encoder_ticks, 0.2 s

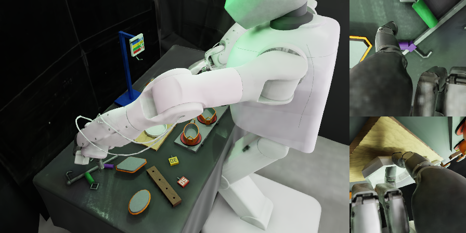R joints 88 -57 -39 103 -81 -28 -9, 389 -139 40, 1 48 -88, -100 -4 -3, 2, tips -37 -91 192, -37 -98 191, -24 -79 95, -4 -81 90, 15 -87 80. L joints 105 -45 -64 53 -97 -22 22, 542 457 67, 13 30 -95, 89 -45 -2, 94, tips -59 47 196, -61 158 195, -25 78 98, -4 80 93, 15 85 83. Camera -16 879 870, 32 -66 -68, -90 -43 -2
3047,1401,1602,3221,1130,1727,1941,2,-37,-91,192,-37,-98,191,-24,-79,95,-4,-81,90,15,-87,80,3241,1532,1319,2651,939,1803,2298,94,-59,47,196,-61,158,195,-25,78,98,-4,80,93,15,85,83

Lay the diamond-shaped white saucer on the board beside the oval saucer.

3043,1405,1602,3217,1131,1723,1942,0,-37,-90,192,-37,-98,191,-24,-79,95,-4,-81,90,15,-87,80,3241,1532,1319,2651,939,1803,2298,94,-59,47,196,-61,158,195,-25,78,98,-4,80,93,15,85,83
